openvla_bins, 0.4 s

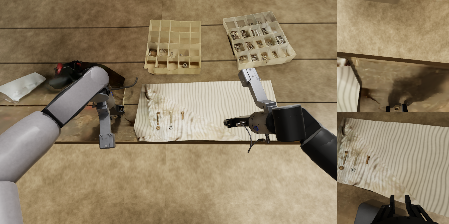R 196 30 820, -26 5 96, 96 -13 26, 20. L -195 16 950, 1 32 95, -99 12 -4, 23. Camera 858, -2 -46 -89

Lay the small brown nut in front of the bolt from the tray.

128 128 128 128 128 128 71 128 130 131 126 128 128 81
